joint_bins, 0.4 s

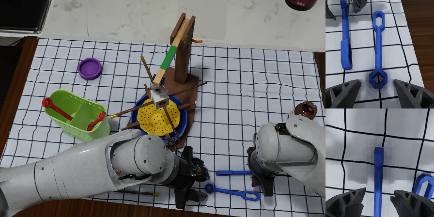R joints -45 -20 18 -124 168 -46 -72, 281 -228 32, 0 -1 -100, -100 -10 0, 36. L joints 57 -56 -17 -112 -13 44 -36, 237 -111 23, -6 -64 -76, -99 10 0, 40. Camera 88 -12 806, 42 3 -91, 8 -100 0

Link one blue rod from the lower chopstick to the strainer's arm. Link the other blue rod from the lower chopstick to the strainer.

124 126 127 131 128 129 133 112 129 124 130 133 130 126 130 132
